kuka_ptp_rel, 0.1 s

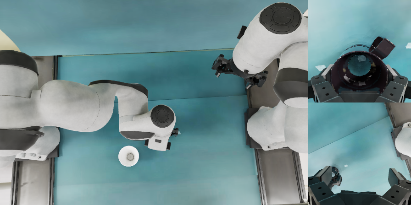R joints -12 -60 -6 -152 -4 92 52, 100 -244 400, -2 -1 -100, -43 -90 2, 85. L joints -6 16 2 -139 -2 155 59, -2 -27 61, 0 0 -100, 22 98 0, 71. Camera -157 6 1180, 24 -1 -97, -4 -100 0

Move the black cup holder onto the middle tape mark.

L: PTP_REL {A1 0.13, A2 0.14, A3 -0.09, A4 -0.02, A5 -0.15, A6 0.11, A7 0.24}
L: GRIP(45.0)
